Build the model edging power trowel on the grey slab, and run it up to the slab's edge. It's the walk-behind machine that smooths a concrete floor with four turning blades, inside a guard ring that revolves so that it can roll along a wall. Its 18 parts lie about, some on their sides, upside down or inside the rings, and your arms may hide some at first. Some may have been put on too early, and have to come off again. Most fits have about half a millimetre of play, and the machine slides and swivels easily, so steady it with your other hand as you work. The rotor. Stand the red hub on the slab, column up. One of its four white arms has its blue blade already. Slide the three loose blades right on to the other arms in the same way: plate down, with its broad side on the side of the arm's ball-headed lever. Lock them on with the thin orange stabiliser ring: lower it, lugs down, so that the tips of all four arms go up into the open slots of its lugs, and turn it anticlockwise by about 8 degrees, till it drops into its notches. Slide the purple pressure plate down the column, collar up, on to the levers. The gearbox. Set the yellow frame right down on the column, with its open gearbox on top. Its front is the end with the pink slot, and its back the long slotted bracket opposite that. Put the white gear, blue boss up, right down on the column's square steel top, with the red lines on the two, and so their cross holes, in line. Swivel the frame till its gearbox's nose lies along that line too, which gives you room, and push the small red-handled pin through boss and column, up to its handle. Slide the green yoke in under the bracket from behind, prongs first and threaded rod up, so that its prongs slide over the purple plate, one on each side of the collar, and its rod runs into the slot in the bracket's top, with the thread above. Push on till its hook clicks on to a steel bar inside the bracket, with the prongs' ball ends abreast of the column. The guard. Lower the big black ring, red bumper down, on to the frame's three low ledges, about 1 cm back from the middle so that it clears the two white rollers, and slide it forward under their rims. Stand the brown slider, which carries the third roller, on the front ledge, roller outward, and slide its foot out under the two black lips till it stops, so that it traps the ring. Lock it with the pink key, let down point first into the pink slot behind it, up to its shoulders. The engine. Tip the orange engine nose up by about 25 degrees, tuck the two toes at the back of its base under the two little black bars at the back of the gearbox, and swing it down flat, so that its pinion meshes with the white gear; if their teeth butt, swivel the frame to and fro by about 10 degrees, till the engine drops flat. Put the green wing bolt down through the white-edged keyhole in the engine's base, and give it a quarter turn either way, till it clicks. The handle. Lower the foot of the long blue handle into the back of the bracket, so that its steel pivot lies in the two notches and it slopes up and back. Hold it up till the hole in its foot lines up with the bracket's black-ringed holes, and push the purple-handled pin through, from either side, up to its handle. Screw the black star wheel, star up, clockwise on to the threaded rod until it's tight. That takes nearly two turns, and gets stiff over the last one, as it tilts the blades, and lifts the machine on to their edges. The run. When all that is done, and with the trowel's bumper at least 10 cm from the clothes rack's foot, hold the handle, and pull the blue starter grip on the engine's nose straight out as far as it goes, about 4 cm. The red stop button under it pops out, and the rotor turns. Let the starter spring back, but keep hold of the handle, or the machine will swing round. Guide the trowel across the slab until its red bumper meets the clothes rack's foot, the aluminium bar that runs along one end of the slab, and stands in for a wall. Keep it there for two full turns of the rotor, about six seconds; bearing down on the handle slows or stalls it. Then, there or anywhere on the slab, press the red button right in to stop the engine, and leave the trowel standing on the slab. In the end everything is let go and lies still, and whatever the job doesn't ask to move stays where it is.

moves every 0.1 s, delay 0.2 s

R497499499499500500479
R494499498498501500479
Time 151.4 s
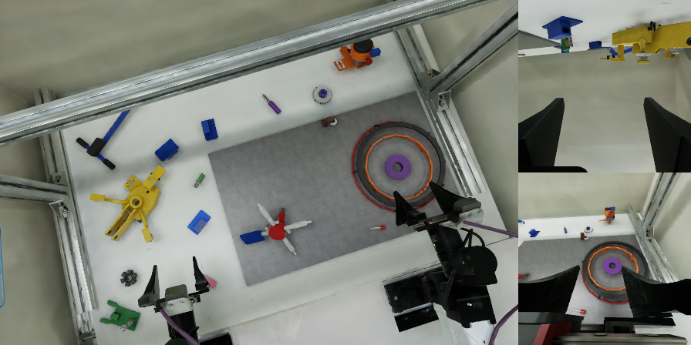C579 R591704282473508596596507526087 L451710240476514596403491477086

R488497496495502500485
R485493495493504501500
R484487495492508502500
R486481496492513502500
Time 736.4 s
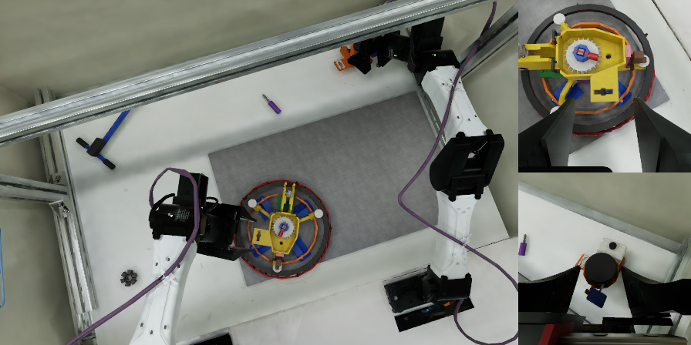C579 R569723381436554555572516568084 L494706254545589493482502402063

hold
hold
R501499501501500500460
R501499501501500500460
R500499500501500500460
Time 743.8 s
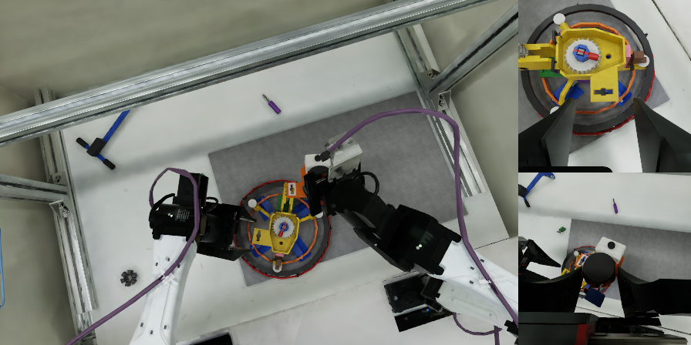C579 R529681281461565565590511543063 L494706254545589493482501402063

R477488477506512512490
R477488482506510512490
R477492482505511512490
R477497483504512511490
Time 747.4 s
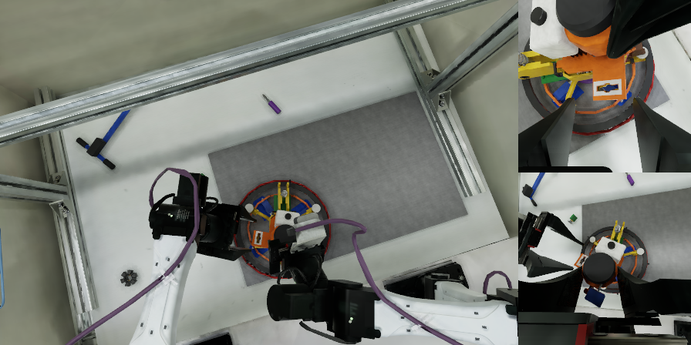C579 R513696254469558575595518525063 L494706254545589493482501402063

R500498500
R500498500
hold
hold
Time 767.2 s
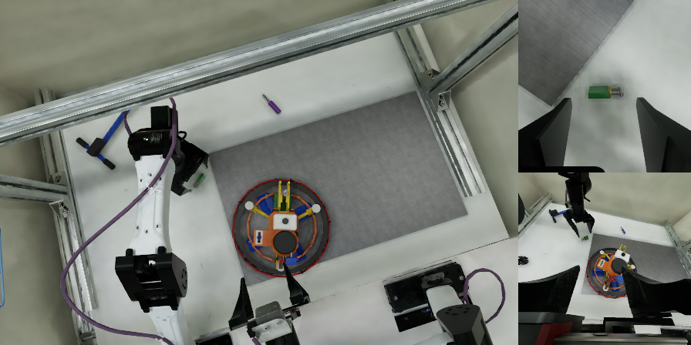C579 R501682236468518593593485535085 L458728292501600500445501416070

R488548490501500508500
R489542490501499507500
R489543490500499507500
R490540491500499508500
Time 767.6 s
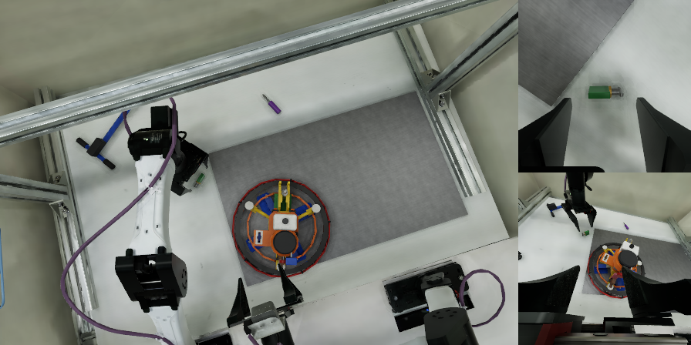C579 R499694235468517593593485534085 L458728292501600500445501416070

R490538491500500508500
R491538491500499507500
R492530492500499506500
R494524493500499506500
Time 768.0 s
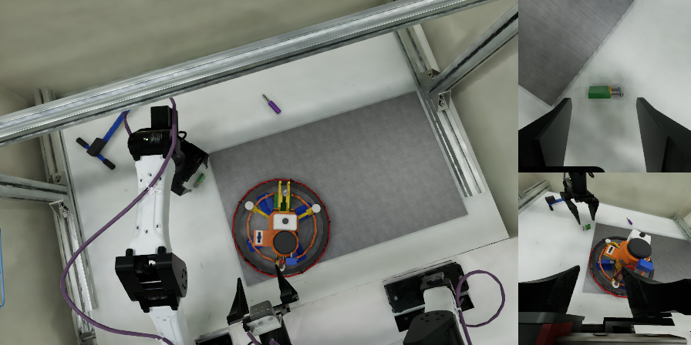C579 R498704234468516593593485534085 L458728292501600500445501416070

R493519493500500506500
R494520493500500505500
R495521493500499505500
R495517493500499505500
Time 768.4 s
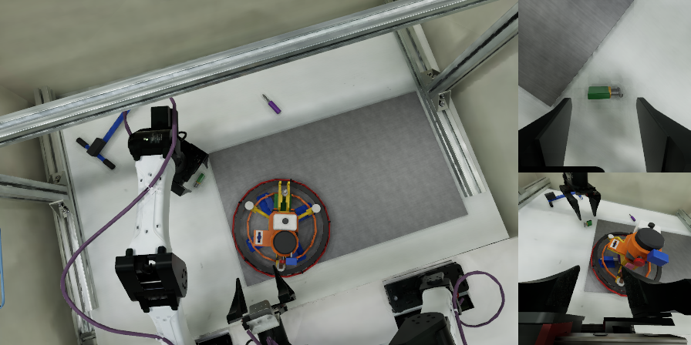C579 R497710233468515594593487534085 L458728292501600500445501416070

R495514494500499505500
R496515494500499504500
R497517494500499503500
R498516494500499503500
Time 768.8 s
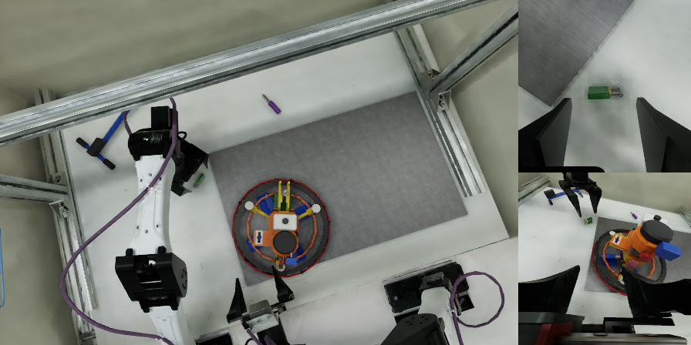C579 R497713233468514594593488534085 L458728292501600500445500416070

R498513495500499503500
R498511495500499503500
R498510495500499503500
R499510495
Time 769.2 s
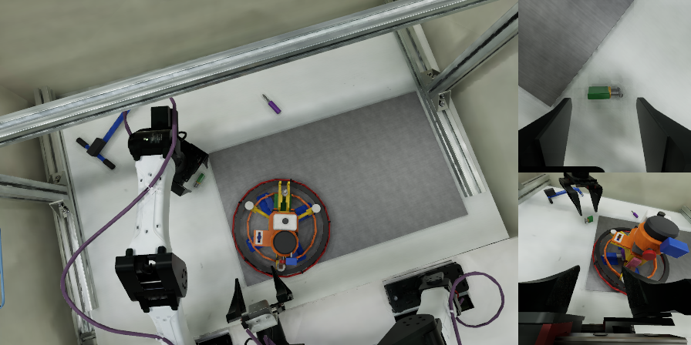C579 R496715232468514593593488534085 L458728292501600500445500416070

R499510496
R500509496
R499506498
R499502499
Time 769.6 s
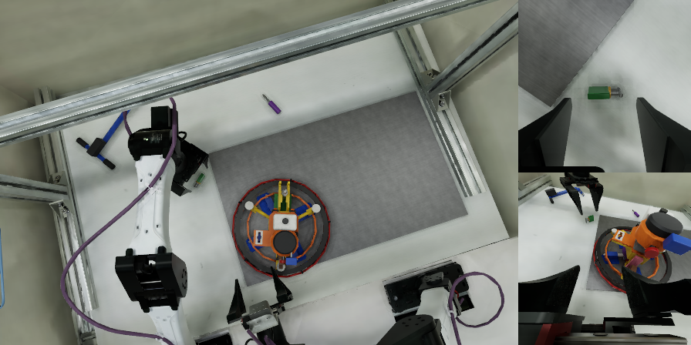C579 R496716232467514593593489535085 L458728292501600500445500416070

hold
hold
hold
hold
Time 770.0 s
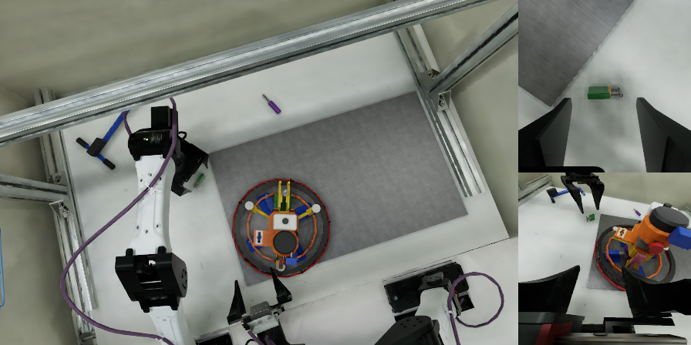C579 R496718231466513593593490535085 L458728292501600500445500416070

L500506500
L500512500
L500516501
L500514504
L499511506
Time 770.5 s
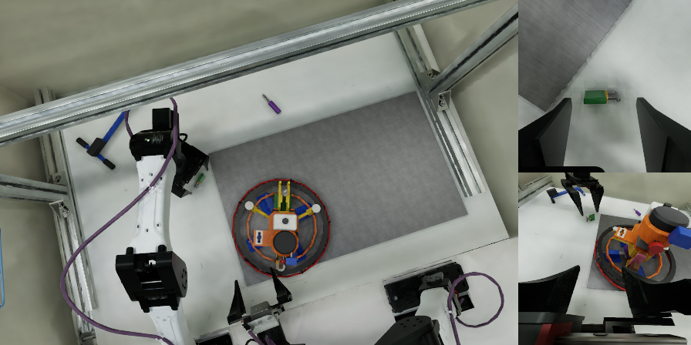C579 R496718231466513593593490535085 L458730291501600498445499416070

L499511505
L500509504
L500510503
L500510503
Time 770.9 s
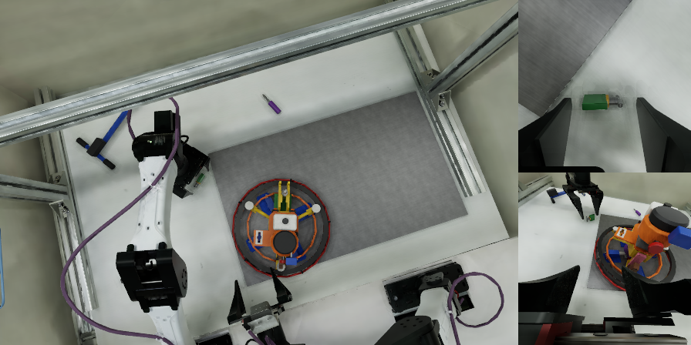C579 R496718231466513593593490535085 L458734291501600499445500416070

L500511502
L500509502
L500506503
L499504503500500500460
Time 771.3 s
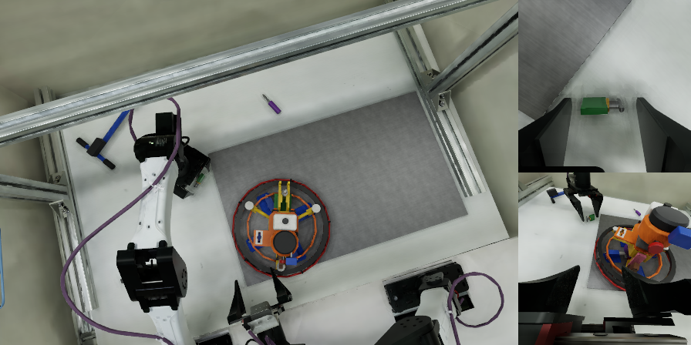C579 R496718231466513593593490535085 L458736291501600499445500416070

L500504502500500500460
L500504501500500500460
L500504502500500500460
L500504501500500500460
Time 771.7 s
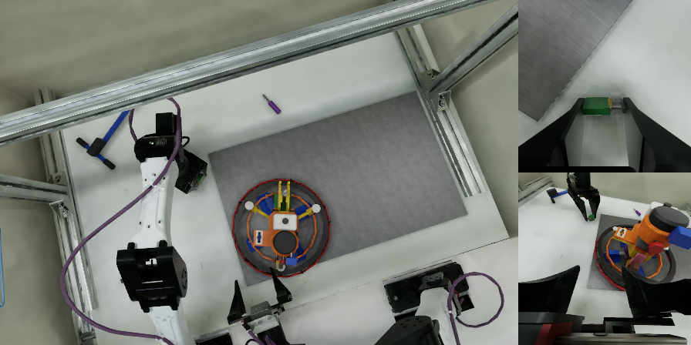C579 R496718231466513593593490535085 L458736292501600500445500416041

L500503500499500500460
L500503500
L500503500
L500503500
L500503501
L500503501
L500503500
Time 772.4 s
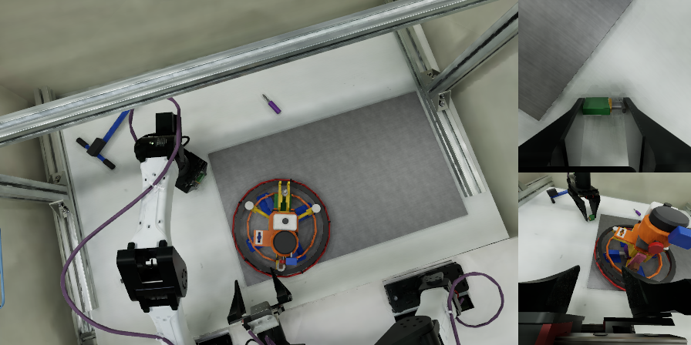C579 R496718231466513593593490535085 L458736292501600501445501416041

L500503500
L500503500
L500503500
L500502500
L500502500
L500502500
L500500501
L500498502
L500495506
L501493509
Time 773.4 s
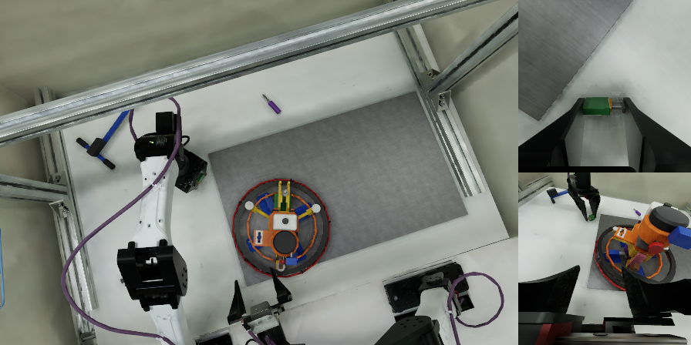C579 R496718231466513593593490535085 L458736292501600500445500416041

L501492514
L501490515
L501489515
L501487513501500500490
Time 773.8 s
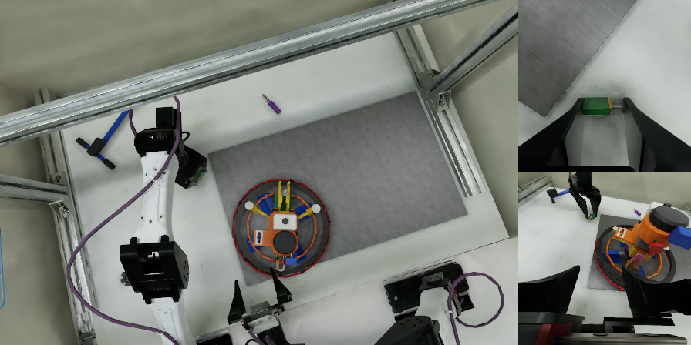C579 R496718231466513593593490535085 L458736295501600499445500416041

L502487508
L503486504
L503487499498522501490
L503487496498543502490
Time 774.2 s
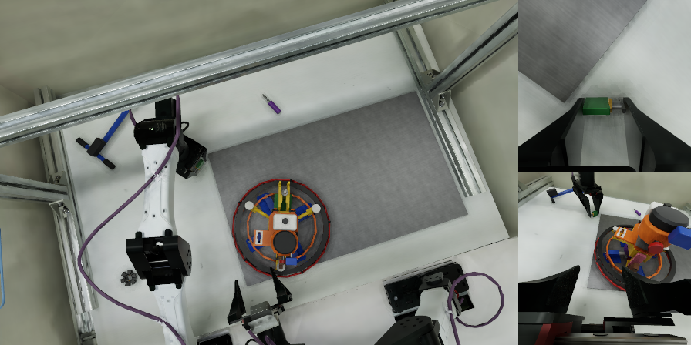C579 R496718231466513593593490535085 L458736302501600502445502416041

L504489488500562504490
L505490480496551503490
L504488483496535502490
L501488490498519501490
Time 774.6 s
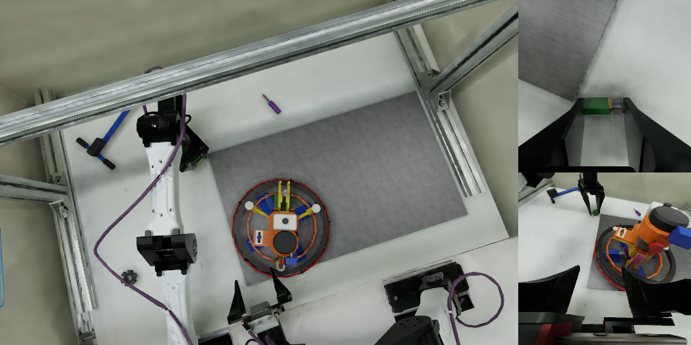C579 R496718231466513593593490535085 L458736304500600505422504438041

L499488494500510501490
L499488496500506501490
L500488497501503501490
L500489499
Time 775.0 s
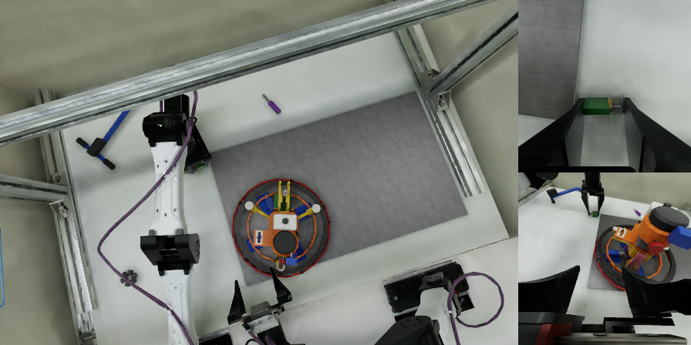C579 R496718231466513593593490535085 L458736301500600502410501456041

L501489501
L501490502
L501491503
L501492503
